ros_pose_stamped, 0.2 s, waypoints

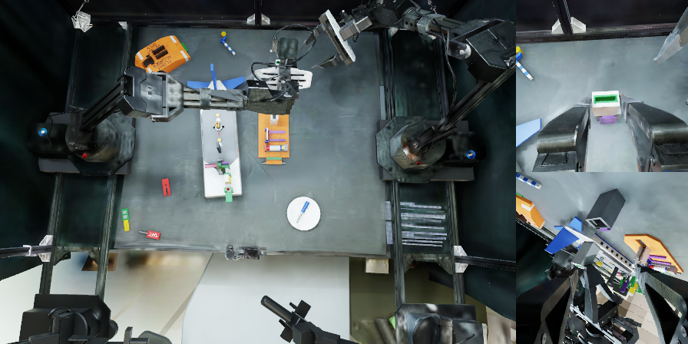R 246 -152 127, -23 74 -63, -64 -60 -48, 59. L 221 -69 124, 81 1 -59, 0 -100 -2, 28. Camera -248 -16 963, 18 0 -98, 3 -100 0
right_pose: {position: {x: 0.2465, y: -0.1520, z: 0.1268}, orientation: {x: -0.861, y: 0.270, z: 0.244, w: 0.353}}
right_gripper: {position: 0.0585}
left_pose: {position: {x: 0.2207, y: -0.0693, z: 0.1245}, orientation: {x: -0.892, y: 0.006, z: -0.452, w: 0.010}}
left_gripper: {position: 0.0277}

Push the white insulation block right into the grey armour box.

right_pose: {position: {x: 0.2478, y: -0.1543, z: 0.1231}, orientation: {x: -0.858, y: 0.278, z: 0.251, w: 0.352}}
right_gripper: {position: 0.0587}
left_pose: {position: {x: 0.2305, y: -0.0751, z: 0.1258}, orientation: {x: -0.884, y: 0.000, z: -0.467, w: 0.000}}
left_gripper: {position: 0.0000}
